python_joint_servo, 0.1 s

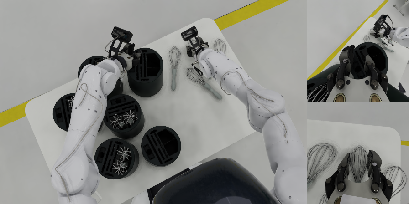R joints -29 -64 2 -29 -10 7 10, 630 -363 25, 70 -7 -71, 4 -99 14, 49. L joints 10 -87 -2 -35 5 -20 -26, 627 -82 235, 40 -69 -61, -76 -62 20, 21. Camera 225 34 1227, 19 -9 -98, -42 -91 0
right.servo_j([-0.507, -1.113, 0.035, -0.515, -0.176, 0.122, 0.172])
right.gripper.move(0.049)
left.servo_j([0.181, -1.526, -0.037, -0.615, 0.081, -0.352, -0.448])
left.gripper.move(0.021)

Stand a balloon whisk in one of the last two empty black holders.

right.servo_j([-0.500, -1.051, 0.035, -0.632, -0.178, 0.176, 0.191])
right.gripper.move(0.007)
left.servo_j([0.183, -1.528, -0.035, -0.611, 0.081, -0.354, -0.452])
